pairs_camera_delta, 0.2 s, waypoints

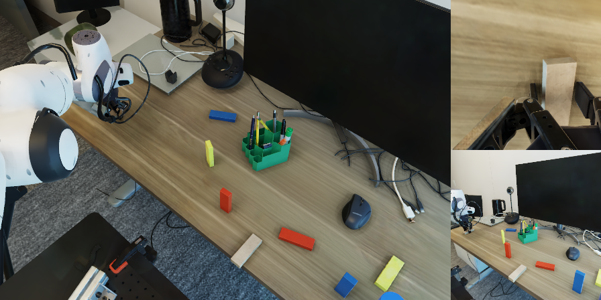R -370 -124 1218, -6 47 88, -86 -47 19, 46. Camera 887, 0 -63 -78

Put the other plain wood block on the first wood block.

position x=-2 y=+1 z=-1 rotation rx=-0.1 ry=-0.4 rz=+0.3 grip=-35
